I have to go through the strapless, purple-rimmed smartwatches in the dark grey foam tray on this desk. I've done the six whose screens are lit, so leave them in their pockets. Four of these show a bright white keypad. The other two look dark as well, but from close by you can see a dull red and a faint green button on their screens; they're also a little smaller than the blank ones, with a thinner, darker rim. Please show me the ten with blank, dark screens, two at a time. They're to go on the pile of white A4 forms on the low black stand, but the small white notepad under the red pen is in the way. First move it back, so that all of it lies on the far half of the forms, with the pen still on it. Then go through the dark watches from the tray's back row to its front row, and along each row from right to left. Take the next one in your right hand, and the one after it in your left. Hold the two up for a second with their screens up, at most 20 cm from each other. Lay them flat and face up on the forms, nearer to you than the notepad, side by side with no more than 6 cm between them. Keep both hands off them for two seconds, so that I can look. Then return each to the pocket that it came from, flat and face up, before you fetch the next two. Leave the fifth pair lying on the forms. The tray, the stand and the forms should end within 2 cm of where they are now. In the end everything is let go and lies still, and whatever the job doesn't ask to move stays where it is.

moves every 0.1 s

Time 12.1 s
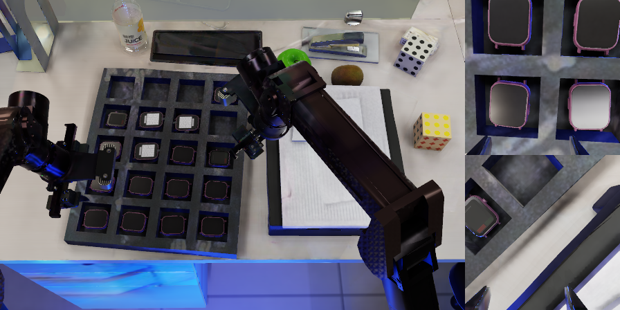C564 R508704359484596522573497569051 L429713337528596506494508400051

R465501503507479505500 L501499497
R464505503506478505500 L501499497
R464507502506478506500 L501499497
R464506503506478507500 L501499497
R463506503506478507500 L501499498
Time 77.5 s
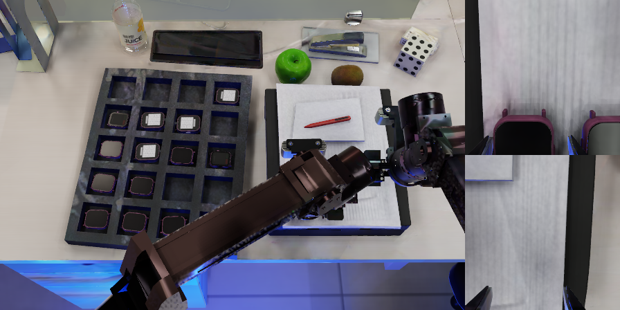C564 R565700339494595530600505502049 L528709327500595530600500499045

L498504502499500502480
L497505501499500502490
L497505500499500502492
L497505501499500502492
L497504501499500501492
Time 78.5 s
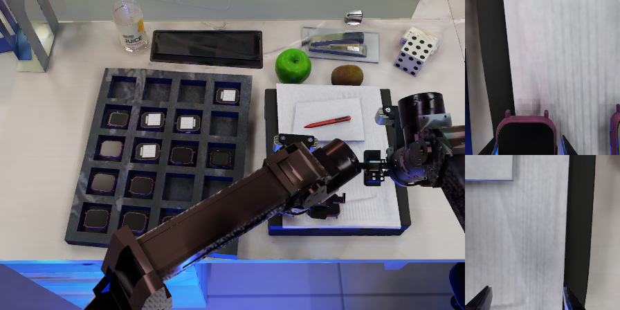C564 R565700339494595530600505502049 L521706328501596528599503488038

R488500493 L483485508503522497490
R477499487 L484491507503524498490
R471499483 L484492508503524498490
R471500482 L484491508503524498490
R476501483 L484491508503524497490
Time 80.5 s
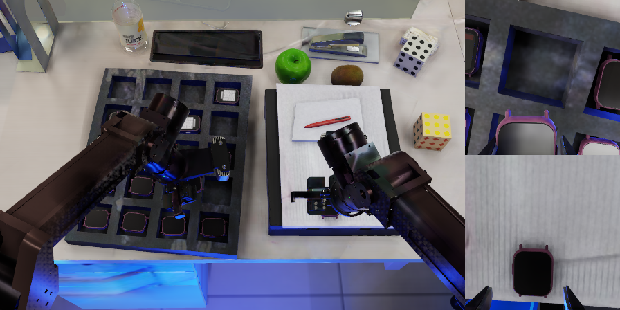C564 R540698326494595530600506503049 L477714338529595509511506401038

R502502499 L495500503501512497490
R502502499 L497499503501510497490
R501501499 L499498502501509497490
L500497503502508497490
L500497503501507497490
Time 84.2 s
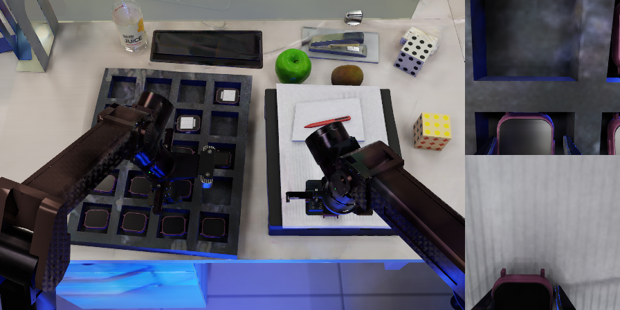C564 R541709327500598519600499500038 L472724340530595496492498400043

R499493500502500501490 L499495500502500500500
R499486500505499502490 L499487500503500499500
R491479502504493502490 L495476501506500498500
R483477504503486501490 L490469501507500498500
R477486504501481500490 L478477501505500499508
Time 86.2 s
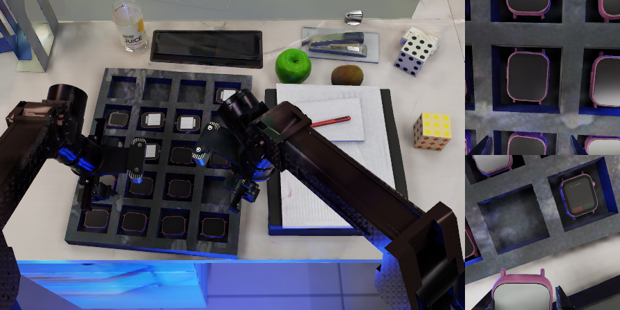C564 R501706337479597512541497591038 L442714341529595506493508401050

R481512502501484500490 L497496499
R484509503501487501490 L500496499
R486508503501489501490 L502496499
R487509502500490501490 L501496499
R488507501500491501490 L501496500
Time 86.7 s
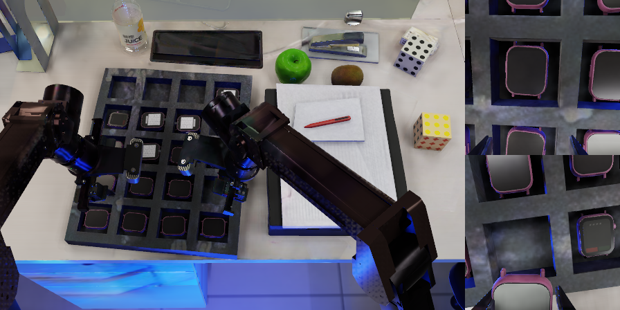C564 R494712339478597508520496598038 L441714340529595505493508401050

R490505500500493502490 L501496499
R492503499500494502490 L501497500
R491503500500495502490 L501498500
R491504501500494501490
R491504500500494501490
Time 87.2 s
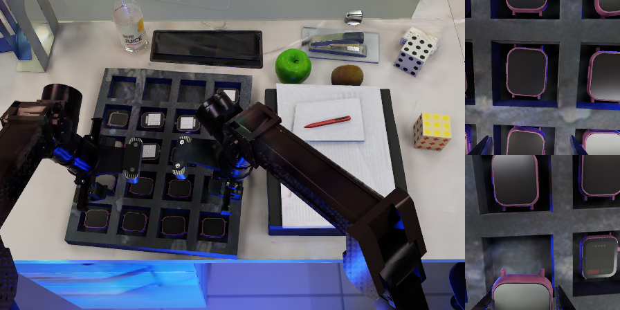C564 R491715340477597507512496599038 L441713340530595506493508401050

R493503499500495501490
R495501498499497501490
R497500498
R498499498
R498499498
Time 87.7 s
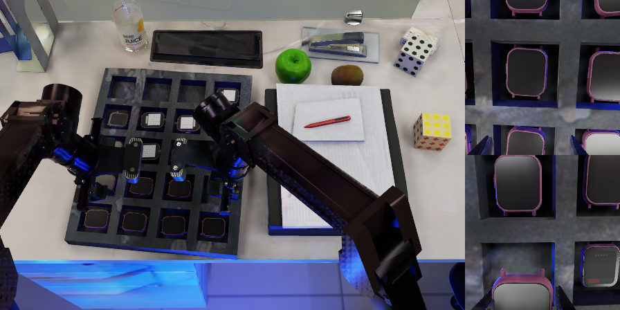C564 R490715340477597506509496599038 L441713340530595506493508401050

R498499498
R498500498
R498500498
hold
hold
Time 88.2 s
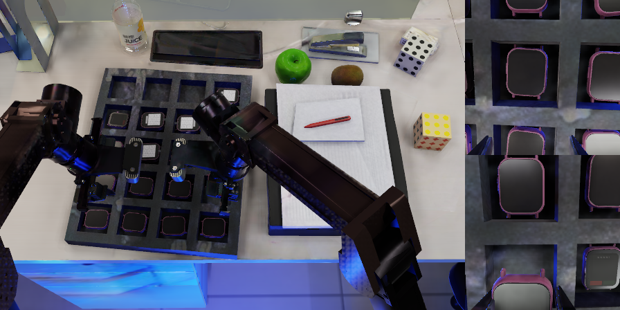C564 R489715339476597506509497600038 L441713340530595506493508401050

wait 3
R498503499 L493500502500499501500
R496506498499500499490 L486500504
R496511498498500498490 L474500507
R498514499497500498490 L467502508
R500514500498501498490 L466504507
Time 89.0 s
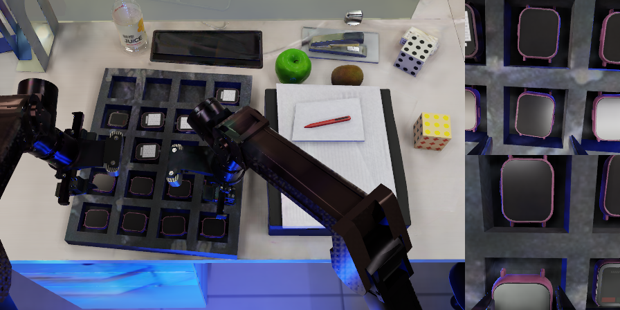C564 R488720338478597502507499600038 L431712343530595507495509401050

R501514500498501498490 L470503506
R500512501 L477503505
R500511501498501498490 L480503504
R500507502499501499514 L485503502
R501504501 L486502502
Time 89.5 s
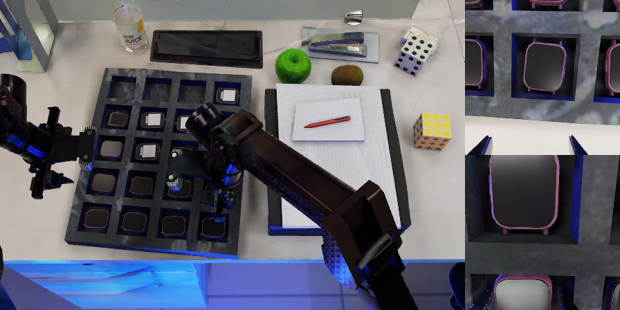C564 R488725338480598500507501600044 L420712346530595507494509401050

L489502502
R501501500499501500496 L490503502
R501500500 L492503501
R501499499 L494503501
R501491500501501500500 L494502501
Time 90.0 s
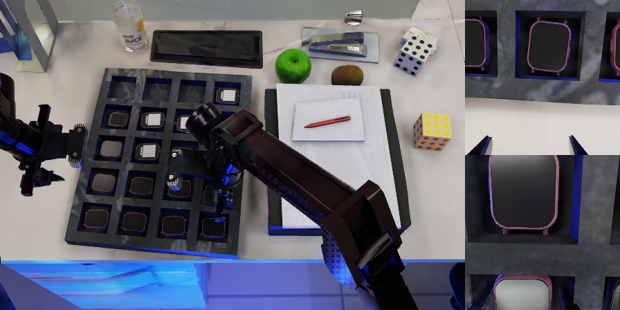C564 R488725338480598500508502600043 L416712347530595507494509401050

R501485501502500501500 L494502500
R497475501504500504500 L494503500
R491467502506500506500 L494503501
R477475503505500508508 L496503501
R466486503503499509508 L498503500
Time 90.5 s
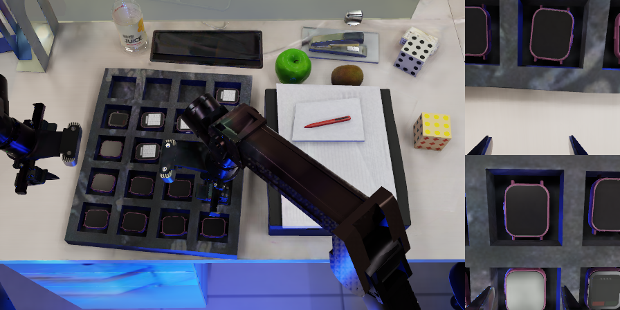C564 R483715339472596505507497600048 L414712348530595507494509401050

R461495503502499509500 L499502499
R461501503502500509500 L499502499
R460501504502500509500
R462499505502500509500
R475499503501500507500
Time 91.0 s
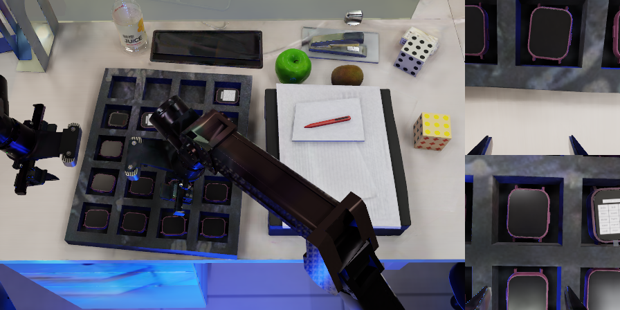C564 R466715340461592507506495600051 L414713347530595506493508401050

R480498503501500506500
R479498504502500506500
R479498504502500505500
R481499502501500504500
R488498501501500503500
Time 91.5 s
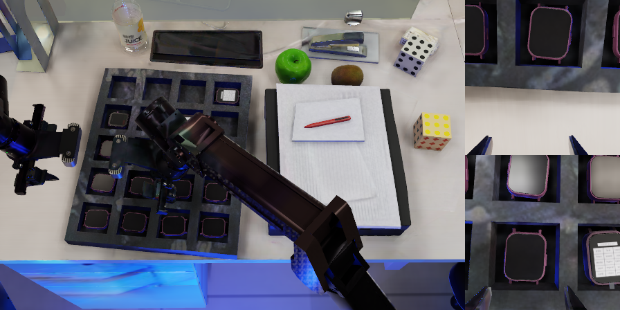C564 R457715341454588508506494600051 L414713347530595506493508401050

R492499501500500503500
R491499502
R490499502501500503500
R490499501
R489498501501500503500
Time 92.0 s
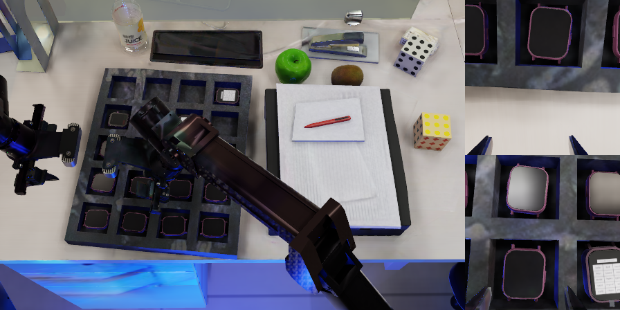C564 R454716342452587509506494600051 L414713347530595506493508401050

R492499501
R495498501
R497498501
R498498501
R499499500
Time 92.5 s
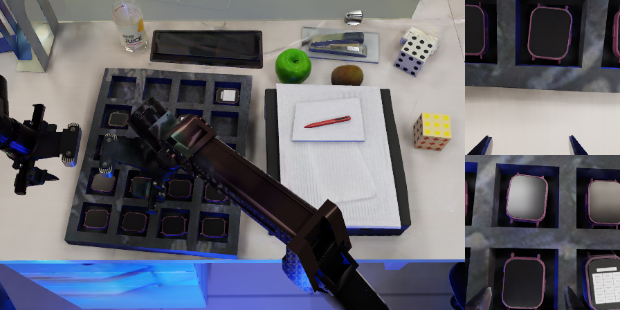C564 R452716342451587509506494600051 L414713347530595506493508401050

R499499500
R499498501
R498496501
hold
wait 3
R498503501500501500493
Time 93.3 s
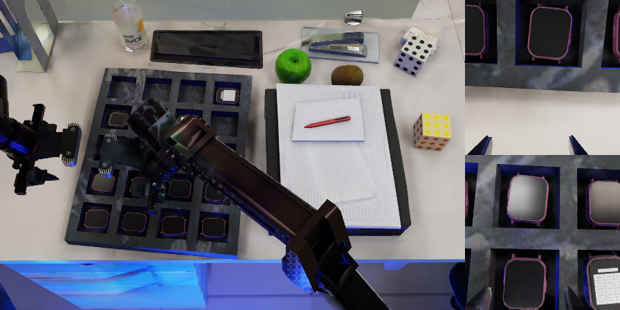C564 R452716342450586509506494600051 L414713347530595506493508401050

R497506501500502500493
R497512500499502499500
R498518500499502498500
R500519501499502497500
R501516502499501497500
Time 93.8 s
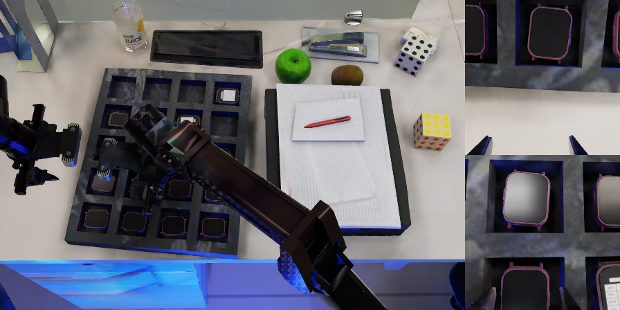C564 R450720342451587508509495600044 L414713347530595506493508401050

R502511502
R503508500
R502505501500501499495
R502505501500501499495
R501505502
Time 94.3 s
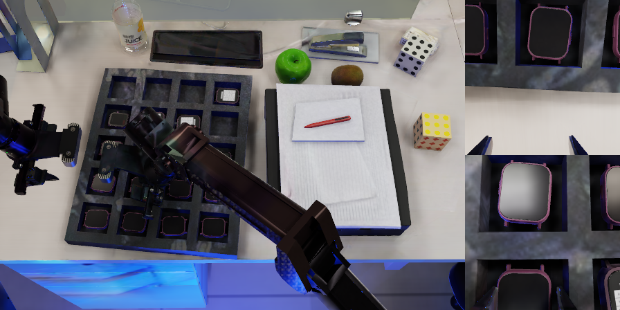C564 R450723341452588508509496600040 L414713347530595506493508401050

R502509501500500498500
R502507501
R502506501
R503504501500500498490
R503503501500500499490
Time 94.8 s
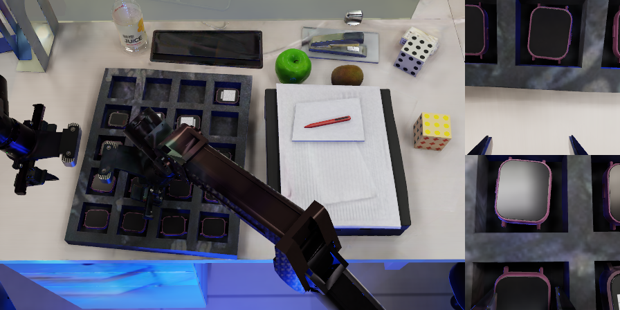C564 R450724342452588507509496600038 L414713347530595506493508401050

R503504500500501499492
R503504501500501499492
R502503501500500498492
R502496500501500499490
R502489500501501500490
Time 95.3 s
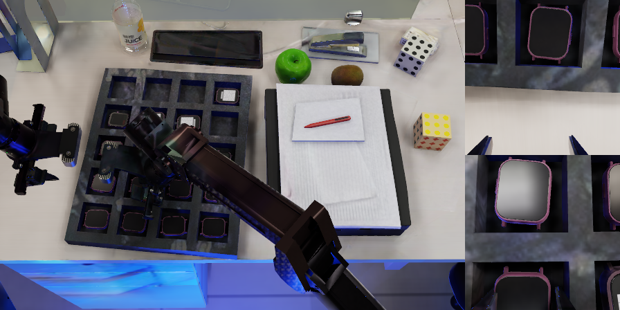C564 R450724342453588508509496600038 L414713347530595506493508401050

R504477499502502502490
R504465499503502504490
R515465498503509503490 L507501498
R526472497502516501490 L514502497
R531484497500520501490 L525502495
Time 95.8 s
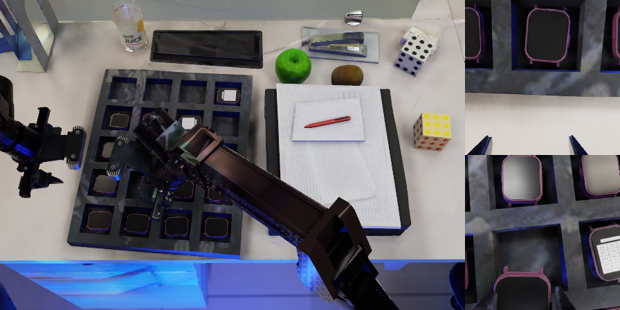C564 R459715339455588515521495598038 L417714346530595505493507401050

R528489499500520502490 L529500495
R519490502501515502490 L523499496
R514490502501512502490 L518500498
R513491500501511502490 L515500498
R512492500500509502490 L515500498
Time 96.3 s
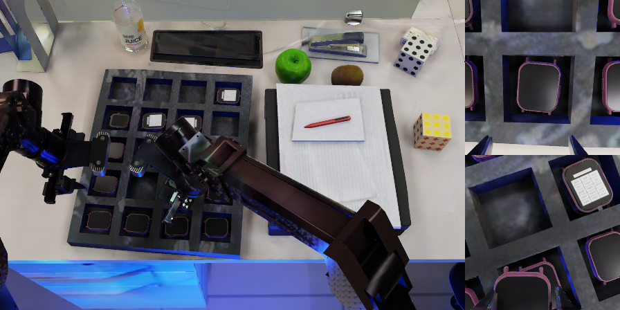C564 R469714337461589523542495591038 L427715344531595505492508401050

R508491502501508502490 L512499498
R506492501501506502490 L509499499
R506493501501506502490 L507500499
R504493501501505502490 L505500500
R504493502501504502490 L505500500
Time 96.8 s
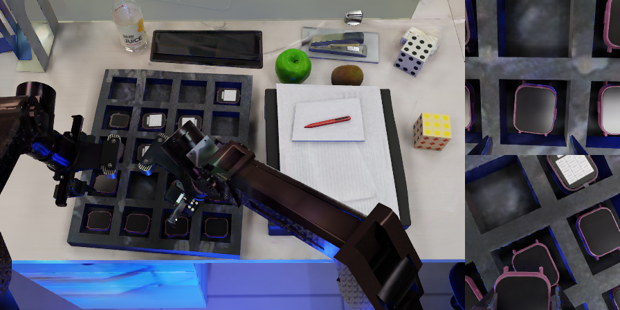C564 R473714337463589526549495587038 L432715343531595505493508401050

R504493502501504502490 L506499499
R503493502501504502490 L505499499
R501493502501502502490 L502499500
R499494502
R498494502
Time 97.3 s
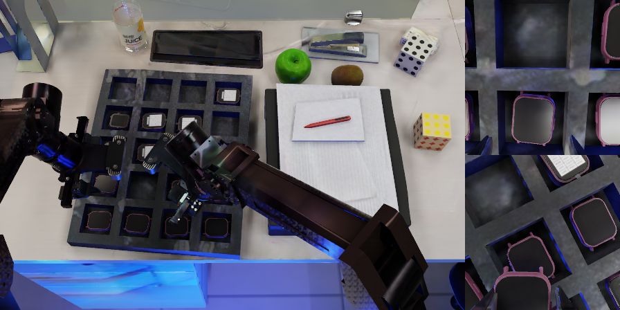C564 R475713337464589527552495585038 L434715342531595505493508401050

R498494501 L499499501
R498494501
R497494502
R497495502
R498497501
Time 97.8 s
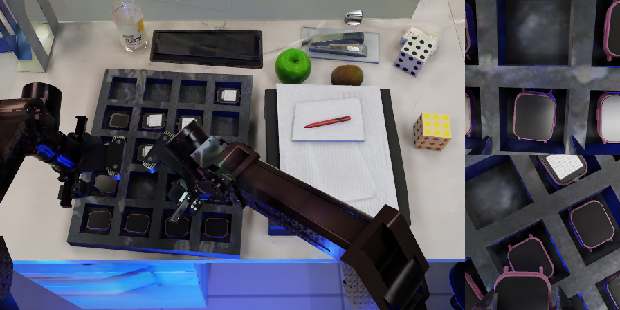C564 R475712337464589528552495585038 L433715342530595506493508401050

R499497500
R499498500
hold
hold
hold
L502504500500503500493
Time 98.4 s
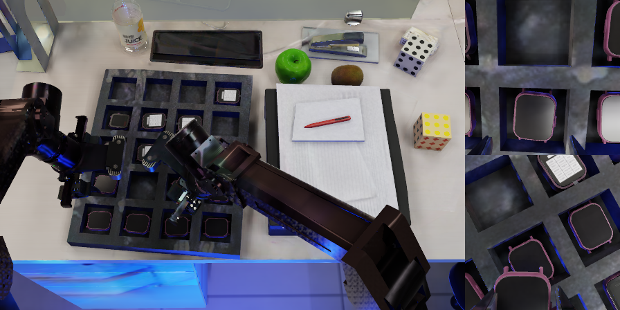C564 R474712337463588528552495585038 L433715343530595506493508401049

L504508499499505500493
L504515499496505500500
L502521499494504500500
L501519499495503500500
L500515499496502500500
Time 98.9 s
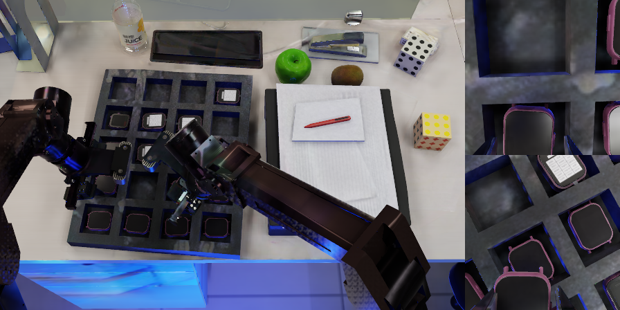C564 R474712337463588528552495585038 L434722342530595499488503401044

L500509500
L500506500
L500504500499501500495
L500504500498501500495
L500508500
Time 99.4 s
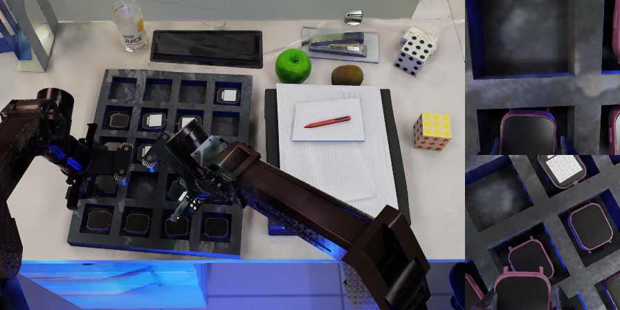C564 R474712337463588528552495585038 L434724342530595498488501401039

L500511499497501499500
L500509499
L501505499
L501501500499500500490
L501501500499500500490
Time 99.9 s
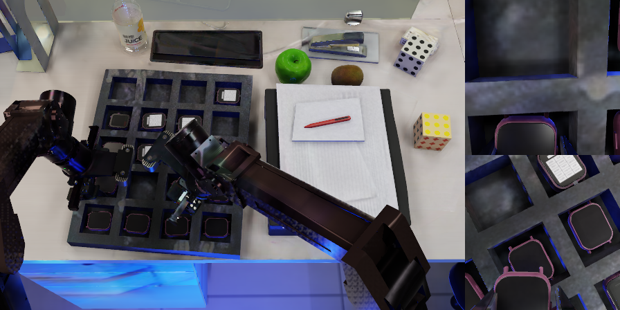C564 R474712337463588528552495585038 L434726342530595496488499401039

L500502500499500500492
L500502499499501499492
L500501499499501499492
R507497499500503500490 L501494499501500500490
R513494498500506500490 L501487499503500500490
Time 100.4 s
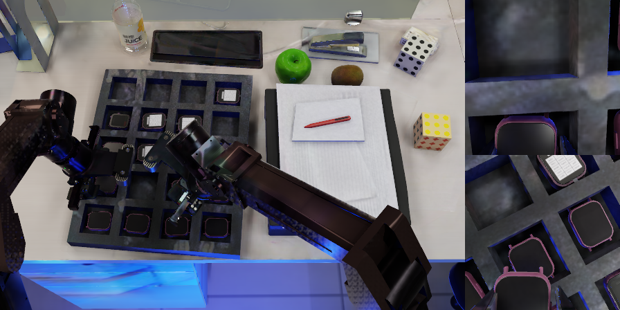C564 R475712337463589528554496584038 L434725342530595496487499401038

R524489497500511500490 L502474500507499500490
R532484497501515500490 L503464501510498500490
R536483497501516500490 L512465499506491500490
R537483497501517500490 L520470497501484500490
R537485496500517499490 L525478495498479500490
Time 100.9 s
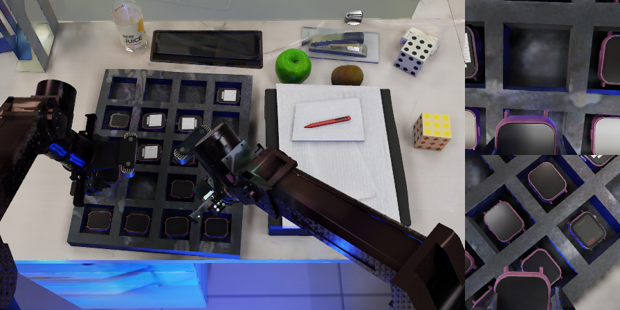C564 R490704335469588536571496570038 L440711342529595507499508400038

R538486495500517499490 L525482495498477500490
R538486494500517499490 L524484496499475500490
R538486495500517498490 L525484498500475500490
R538486495500517498490 L525484499500475500490
R540487494500517498490 L524484499500475499490
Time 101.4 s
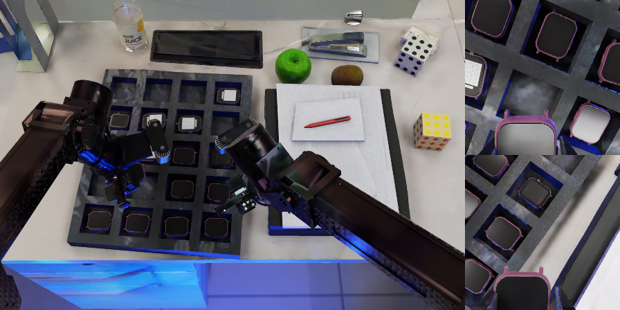C564 R506696332480588543587496550038 L453704339525596513533504406038

R540487494500517498490 L524484499500475499490
R540487494500517498490 L524483500501475499490
R539487494499516498490 L525482500501475499490
R539487494499516498490 L525482500501475499490
R535489495499515498490 L524482500501474499490
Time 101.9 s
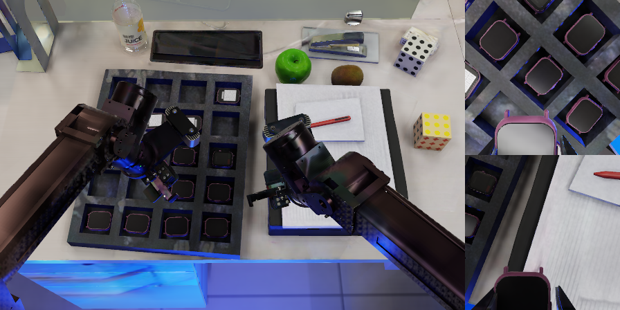C564 R523688330491588547596496527038 L466698337519596521564503424038

R532491495499514498490 L524483499501474499490
R527493495500511498490 L523484499500475499490
R523494496500509498490 L523485498500475499490
R519496497500508498490 L523485498500475500490
R518497497499507497490 L524485498500474500490
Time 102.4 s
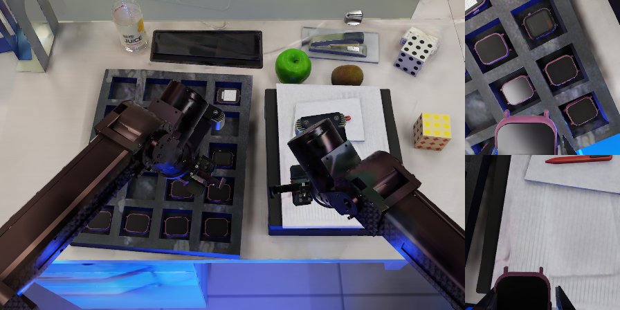C564 R532684329497588548599496513038 L478691336513596525585502448038

R516497497500506497490 L523486498500474499490
R514496498500505498490 L521486498501475499490
R510498499500504498490 L512490500501483500490
R510498499500504498490 L509492500501485501490
R511497499500504498490 L509491501501486501490
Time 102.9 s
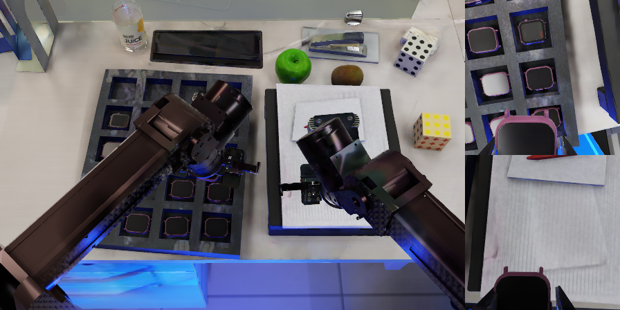C564 R536683328501588547600496506038 L489686334505596527597501478038

R511496499501504498490 L511491500502486500490
R510497499501503498490 L508493500502489500490
R508499499500502498490 L505494502502490501490
R506501499500502498490 L504494502502492501490
R505501499 L504495501502493501490
